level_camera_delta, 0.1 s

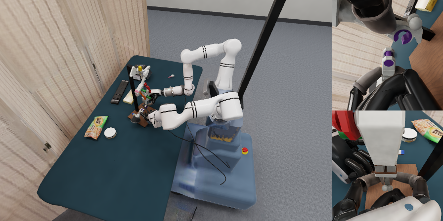R -140 932 843, -52 50 -69, -81 -2 59, 14, tips 14 96 114, 4 114 148, -8 77 94, -25 82 78, -43 76 77. L -181 962 789, -94 12 32, 22 93 31, 15, tips 17 97 112, 44 112 139, 34 76 79, 51 74 70, 61 81 51. Camera 1053, 0 76 64, 100 0 0

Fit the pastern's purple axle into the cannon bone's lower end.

R501502500500500499486t500500500l500500500 L504500506500503502485t500500501i500499500m500500500
